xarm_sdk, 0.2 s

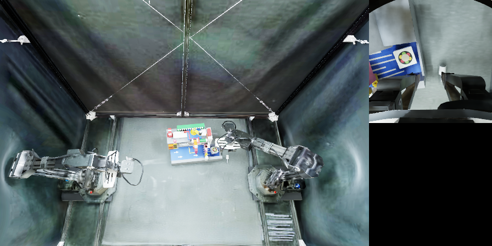R 172 -240 82, 1 1 -100, -4 -100 -1, 33. L 3 283 253, 0 -30 -95, 100 -1 0, 0. Camera -204 28 1219, 43 -3 -90, -1 -100 3
right.set_servo_cartesian([172.4, -240.5, 82.2, -179.3, -0.4, -2.3])
right.set_gripper_position(456)
left.set_servo_cartesian([2.6, 283.2, 253.2, -180.0, 17.3, 89.6])
left.set_gripper_position(0)

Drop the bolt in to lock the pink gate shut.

right.set_servo_cartesian([167.2, -261.1, 58.4, -180.6, 9.9, -5.8])
right.set_gripper_position(489)
left.set_servo_cartesian([2.6, 283.2, 253.3, -180.0, 17.4, 89.6])
